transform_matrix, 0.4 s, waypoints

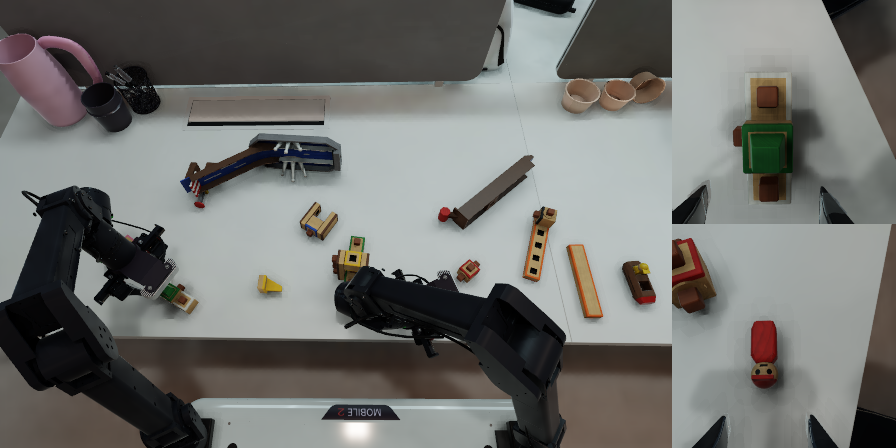R 228 -154 42, 21 -66 -72, -95 -31 0, 41. L 277 404 89, -14 -22 -97, -87 50 1, 55. Camera 2 7 865, 46 4 -89, 1 -100 -4
right matrix: 0.224 -0.951 0.212 0.228 -0.687 -0.309 -0.658 -0.154 0.691 0.002 -0.723 0.042; gripper: 0.041
left matrix: -0.478 -0.868 -0.136 0.277 -0.840 0.497 -0.218 0.404 0.257 0.010 -0.966 0.089; gripper: 0.055

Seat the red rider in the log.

right matrix: 0.221 -0.948 0.229 0.230 -0.679 -0.318 -0.662 -0.156 0.700 -0.009 -0.714 0.046; gripper: 0.042
left matrix: -0.477 -0.868 -0.135 0.277 -0.840 0.496 -0.219 0.404 0.257 0.009 -0.966 0.088; gripper: 0.056
